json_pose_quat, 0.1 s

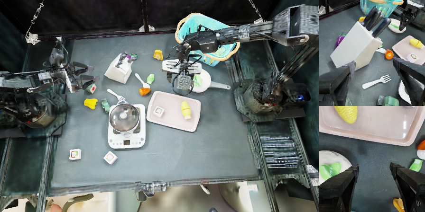R 90 -119 78, -14 11 -98, 11 99 10, 51. L 115 216 144, 36 -87 -34, -83 -47 31, 62. Camera -300 -20 808, 36 -2 -93, -7 -100 -1
{"right": {"position": [0.090, -0.119, 0.078], "rotation": [0.074, -0.054, -0.994, -0.053], "gripper": 0.051}, "left": {"position": [0.115, 0.216, 0.144], "rotation": [0.393, 0.748, -0.333, 0.418], "gripper": 0.062}}

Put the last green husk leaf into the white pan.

{"right": {"position": [0.130, -0.050, 0.070], "rotation": [0.193, -0.190, -0.959, -0.079], "gripper": 0.052}, "left": {"position": [0.116, 0.215, 0.144], "rotation": [0.393, 0.747, -0.334, 0.419]}}
